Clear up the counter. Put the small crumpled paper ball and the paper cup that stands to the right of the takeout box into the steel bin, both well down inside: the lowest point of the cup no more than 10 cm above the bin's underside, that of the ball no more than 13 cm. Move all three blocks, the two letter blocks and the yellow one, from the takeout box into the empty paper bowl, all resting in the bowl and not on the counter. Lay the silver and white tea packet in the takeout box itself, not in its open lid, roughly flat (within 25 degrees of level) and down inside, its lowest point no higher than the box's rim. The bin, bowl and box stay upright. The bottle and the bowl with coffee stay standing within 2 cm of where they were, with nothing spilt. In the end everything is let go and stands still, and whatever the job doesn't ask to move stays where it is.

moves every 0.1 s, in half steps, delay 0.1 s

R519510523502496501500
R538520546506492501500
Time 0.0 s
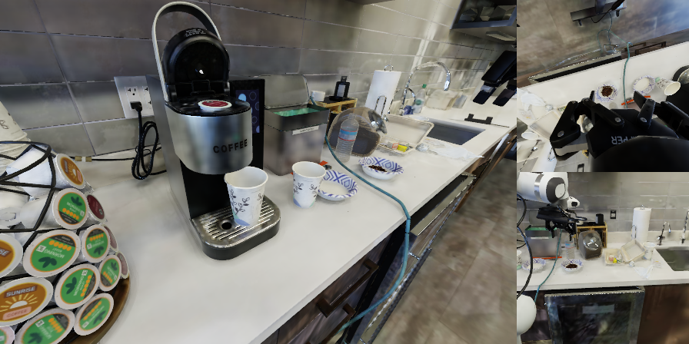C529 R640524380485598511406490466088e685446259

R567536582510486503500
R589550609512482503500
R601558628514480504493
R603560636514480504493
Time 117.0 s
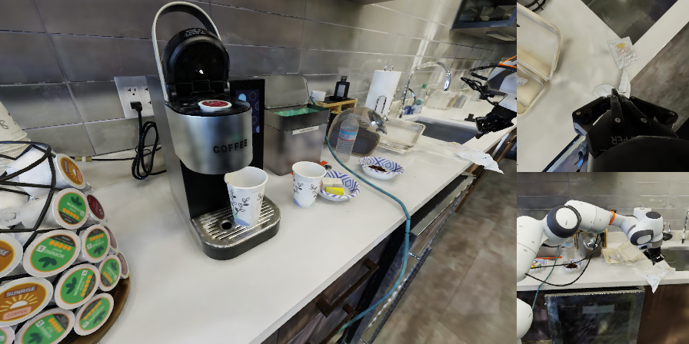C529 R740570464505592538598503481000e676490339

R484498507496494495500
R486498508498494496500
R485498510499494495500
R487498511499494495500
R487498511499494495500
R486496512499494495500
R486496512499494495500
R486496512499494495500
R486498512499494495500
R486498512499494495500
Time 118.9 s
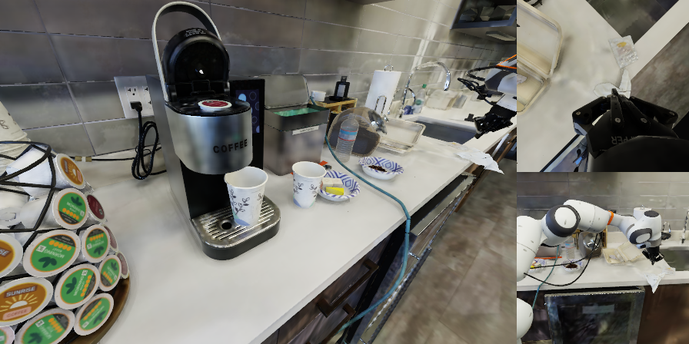C529 R739570464506593536598500482000e675490339

R495500509
R495500509
R495500509
R495500509
R495500509
R495500509
R499500506
R502500504
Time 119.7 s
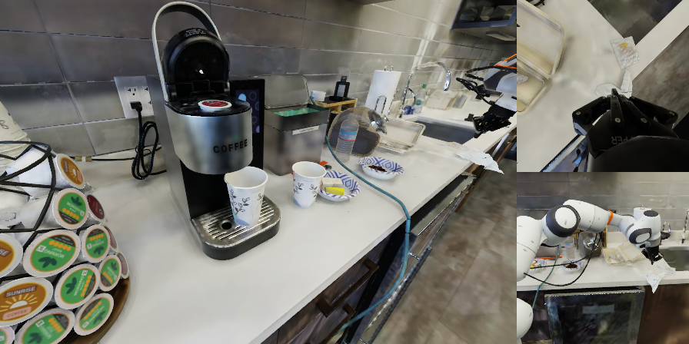C529 R737570464506593536599500483000e675490339

R503502502
R504502500
hold
hold
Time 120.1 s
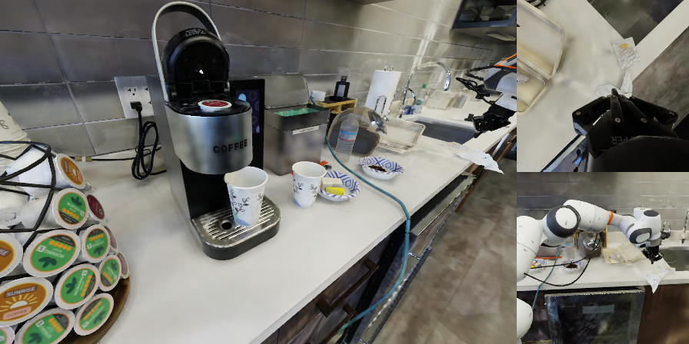C529 R737570465505593537599501484000e675490339

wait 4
R497514505
R494526506
R491546511
R490562517
R492570521
R495570525
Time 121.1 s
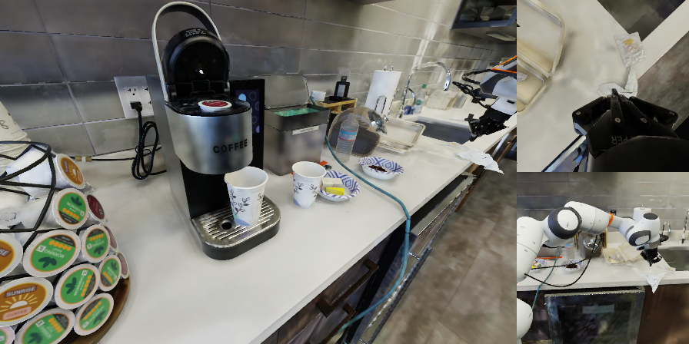C529 R735575465504594535599502484000e675492340

R500550523505504496500
R501540522507504497500
R501532522508504498500
R502522520507504500500
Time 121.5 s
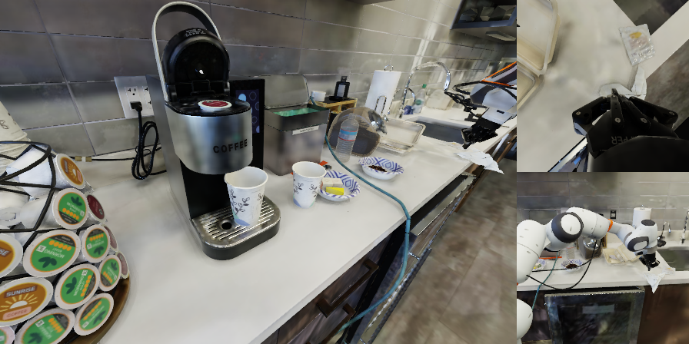C529 R734583466505594534599500485000e675496342

R503522518507504500500
R504522516507504500500
R505518515507504500500
R505520515505504499500e490526508
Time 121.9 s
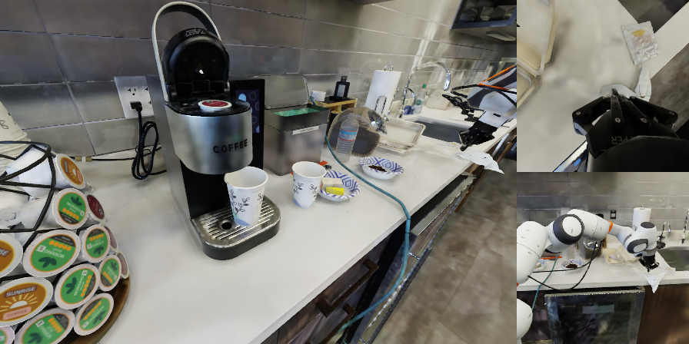C529 R733586466505594534599500485000e675498343

R506520513505504499500e489526510
R506518513507502497500
R507520511505502496500
R505520510505500496500
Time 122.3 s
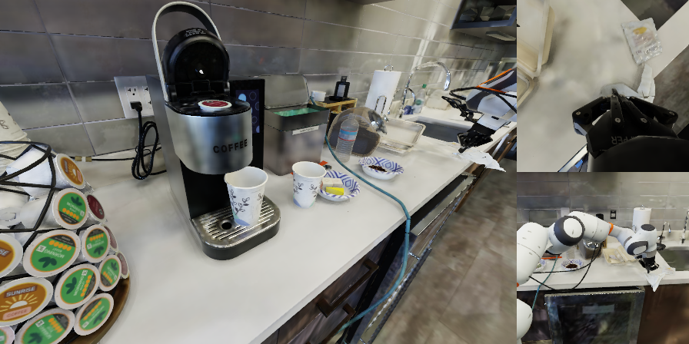C529 R733589467504594535599502484000e676500343

R505516510505500496500
R507512509505500496500
R509510508505502496500
R509510508505502496500
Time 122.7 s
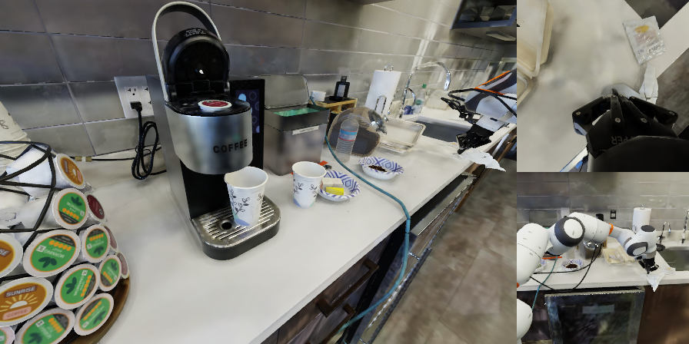C529 R733590467504594535599502484000e675501344

R509510508505502496500
R509510508503502495500
R509510508503502495500
R509510505503500495500
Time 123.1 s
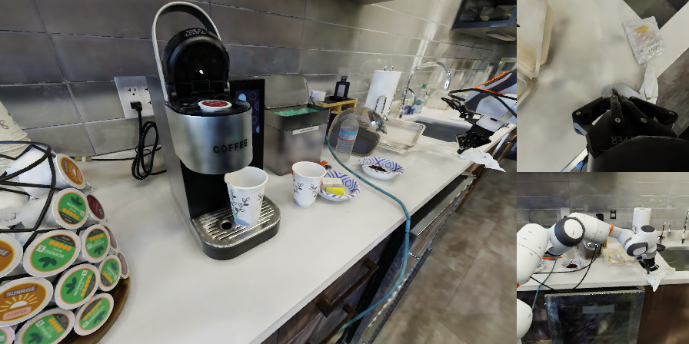C529 R733590467504593535599502483000e676501344

R507510504
R505508503
R505508503
R505508503
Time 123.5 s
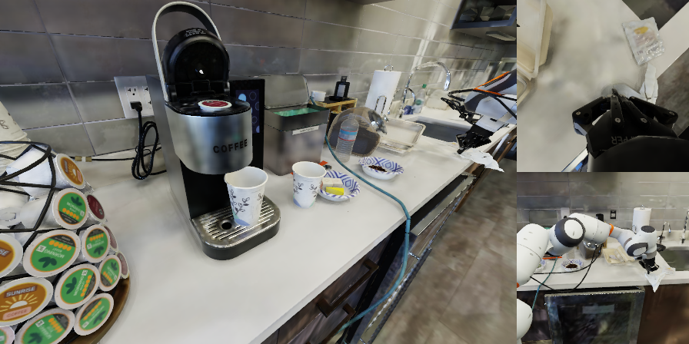C529 R734590468504593536599502484000e675502344

R505508503
R505508503
R505508503
R503508502
R503508499
R501506498
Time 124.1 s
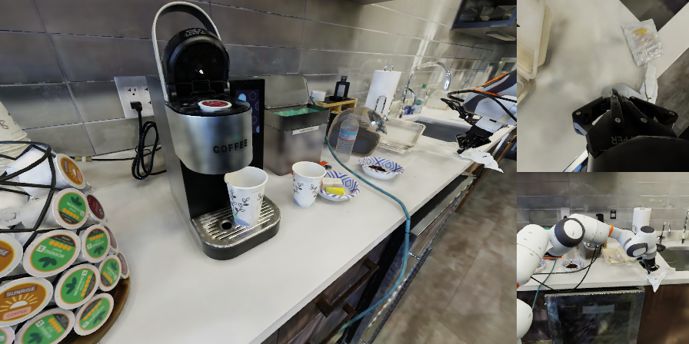C529 R734591468505593537599501484000e675502344

R501506498
R502506497
R500506496
R500506496
R500506496
R500506496
R500506496
R500506496
R500508496
R500512496
R498516496
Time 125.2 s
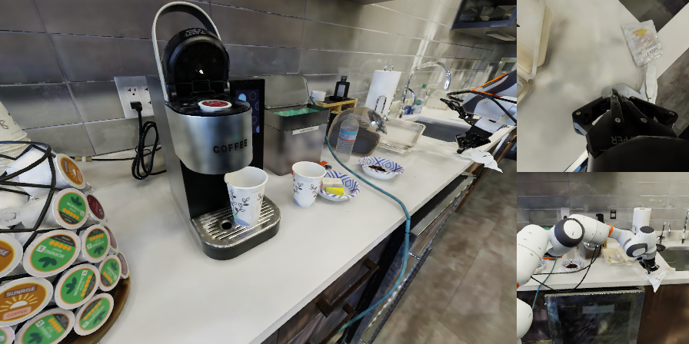C529 R734591469505593537599501484000e675503344

R493518496
R481518496498496499500
R471518494498494499500
R459518494497492501500
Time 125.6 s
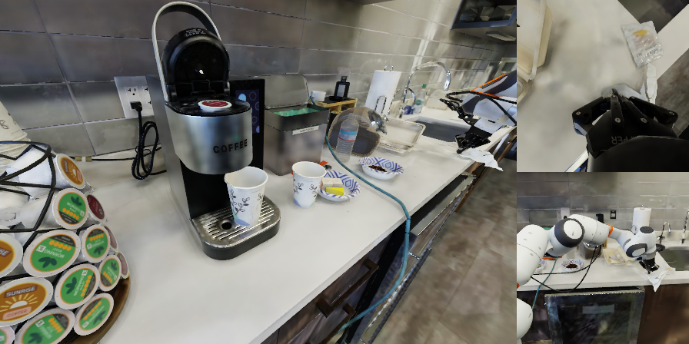C529 R734591469506592538599500484000e674503344

R453518493496490502500
R448518494498490503500
R445518495497490505500
R442518496497490505500
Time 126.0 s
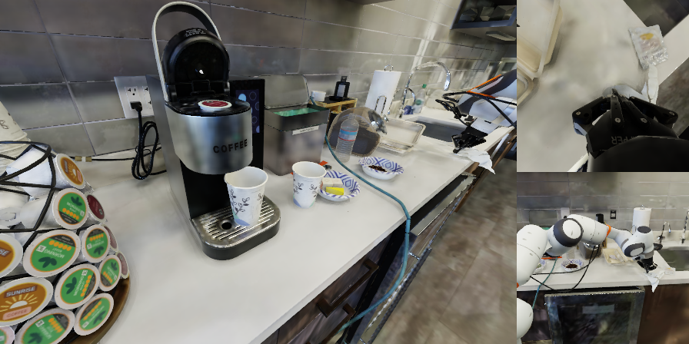C529 R730591470506592538599498488000e673503344

R440518495497490505500
R439518496496490507500
R438518498496490507500
R439518501496488507500
